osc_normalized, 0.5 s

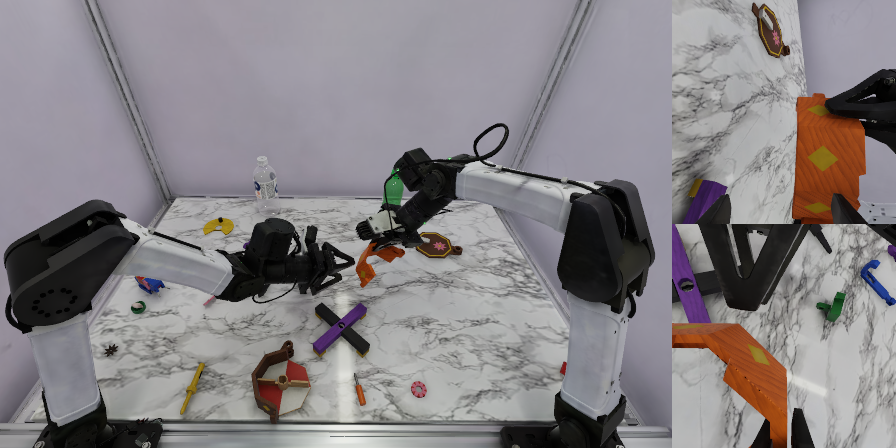R 350 -95 159, 4 57 -82, 86 39 32, 7. L 304 -19 132, 34 -87 -36, -11 -42 90, 63. Camera -174 1 659, 77 -1 -64, 0 -100 1

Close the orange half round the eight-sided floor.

[0.000, 0.000, 0.000, 0.000, 0.000, 0.000, 1.00, 0.004, -0.007, 0.014, -0.004, -0.010, 0.005, -0.33]
